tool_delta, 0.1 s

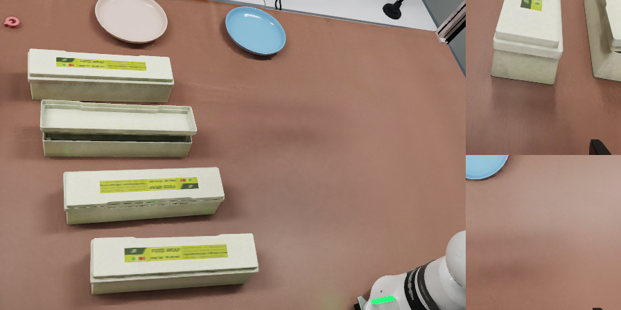R 584 416 808, -1 100 3, 99 1 15, 88. L -333 809 655, 78 62 7, 24 -18 -95, 89. Camera 892, 27 80 53, 95 -32 0

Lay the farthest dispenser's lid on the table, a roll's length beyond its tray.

R500500500500500500501 L531500496509517516500
